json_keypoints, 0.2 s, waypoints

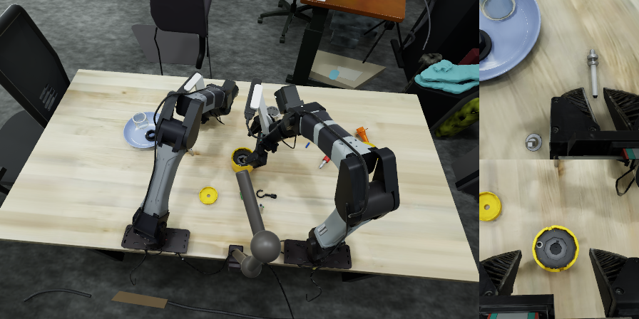R 296 -7 135, 7 65 -76, 100 -8 1, 92. L 508 234 12, 32 72 -62, 91 -41 0, 26. Camera -170 -8 846, 50 3 -87, 9 -100 2
{"right": {"points": [287.8, -85.3, 225.7, 239.8, -2.6, 134.1, 351.5, -12.0, 135.6]}, "left": {"points": [470.2, 147.9, 86.2, 529.3, 224.8, 12.0, 487.6, 243.4, 12.1]}}

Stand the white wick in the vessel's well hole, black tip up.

{"right": {"points": [287.7, -85.4, 225.9, 239.4, -2.5, 134.3, 352.0, -12.0, 136.0]}, "left": {"points": [470.0, 147.3, 85.5, 525.6, 224.7, 10.0, 489.5, 240.8, 10.2]}}
